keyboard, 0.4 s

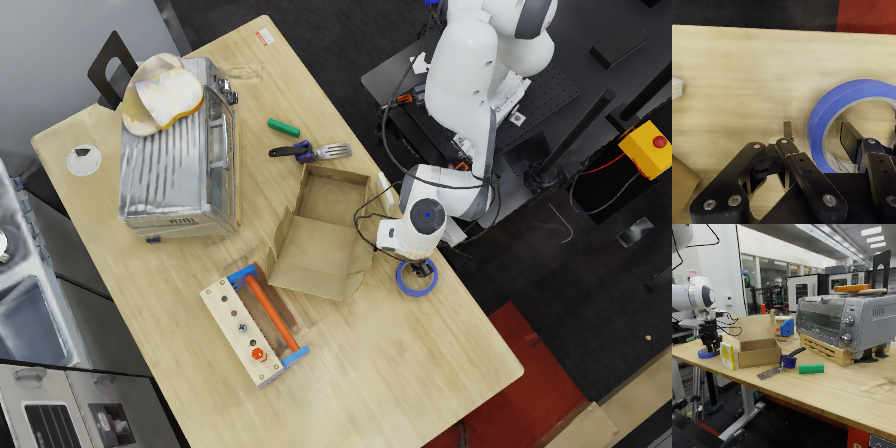R 177 1394 354, 1 100 -1, 57 -1 -82, 46. Camera 1414, 0 95 31, 100 0 0

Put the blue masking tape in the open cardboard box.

> r3 x45
